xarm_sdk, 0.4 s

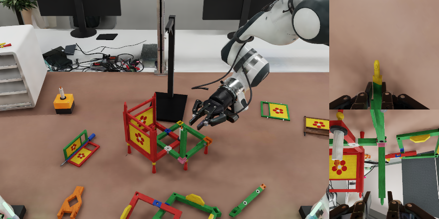R 268 -118 196, -67 70 -26, -72 -69 0, 28. L 257 759 55, 2 1 -100, 79 -61 1, 15. Camera -502 0 817, 81 -1 -59, 0 -100 1
right.set_servo_cartesian([267.6, -117.8, 196.0, -179.4, 74.6, -45.7])
right.set_gripper_position(280)
left.set_servo_cartesian([256.6, 758.6, 54.6, 179.6, -0.9, 52.4])
left.set_gripper_position(154)

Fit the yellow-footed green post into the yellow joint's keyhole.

right.set_gripper_position(273)
left.set_servo_cartesian([253.4, 755.2, 55.6, 180.5, -0.1, 52.5])
left.set_gripper_position(3)
